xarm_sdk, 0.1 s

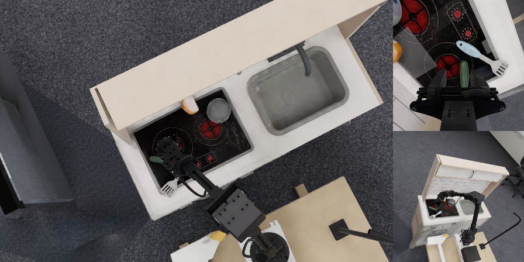R 310 119 119, 2 0 -100, -88 48 -2, 47. Camera 196 121 1498, 11 -6 -99, -40 -92 1
arm.set_servo_cartesian([309.6, 118.6, 119.3, -178.9, 0.4, -118.4])
arm.set_gripper_position(709)

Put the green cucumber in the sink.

arm.set_servo_cartesian([309.8, 139.1, 112.1, -179.3, -0.1, -117.2])
arm.set_gripper_position(701)
